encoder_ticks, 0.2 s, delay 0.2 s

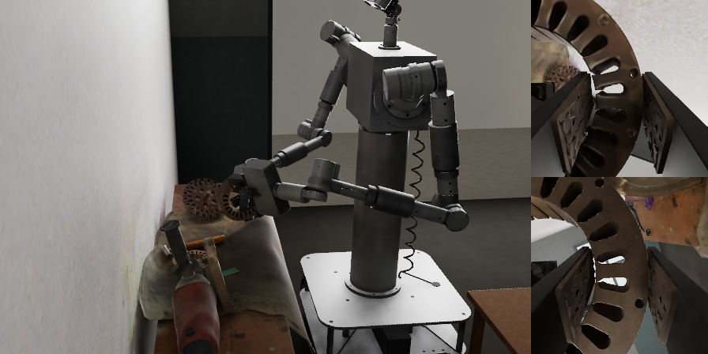R joints 124 -116 -104 -57 92 43 18, 400 198 206, 14 98 -15, -36 -9 -93, 31. L joints 96 118 -94 -118 -63 54 -46, 431 217 301, 62 -77 -15, 32 8 94, 29. Camera 508 1774 888, -10 -93 -34, -99 10 0
3460,726,859,1394,3094,2539,2258,31,3140,3387,974,708,1336,2663,1526,29

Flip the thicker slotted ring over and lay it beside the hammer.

3457,724,860,1393,3095,2538,2241,0,3143,3380,964,709,1316,2667,1527,66
